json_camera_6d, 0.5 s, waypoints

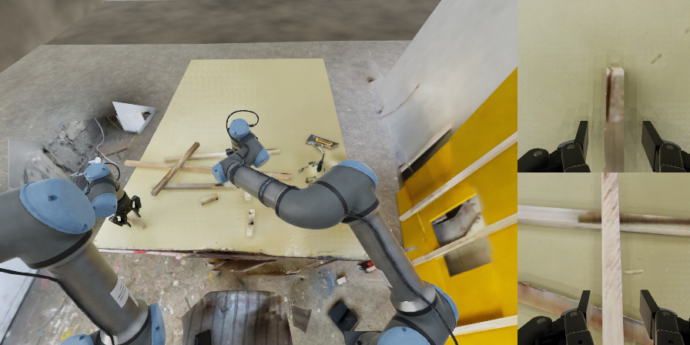R -85 -79 1222, -4 28 96, 99 -15 8, 45. L -548 207 1085, 4 69 73, 47 -65 59, 49. Camera 951, -3 -65 -76
{"right": {"position": [-0.085, -0.079, 1.222], "rotation": [-0.166, -0.947, 0.274, 0.985, -0.148, 0.084], "gripper": 0.045}, "left": {"position": [-0.548, 0.207, 1.085], "rotation": [-0.880, -0.318, 0.353, 0.473, -0.655, 0.590], "gripper": 0.049}}

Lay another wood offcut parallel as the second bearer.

{"right": {"position": [-0.085, -0.079, 1.222], "rotation": [-0.166, -0.947, 0.274, 0.985, -0.149, 0.084], "gripper": 0.044}, "left": {"position": [-0.548, 0.213, 1.089], "rotation": [-0.880, -0.316, 0.354, 0.472, -0.654, 0.591], "gripper": 0.049}}
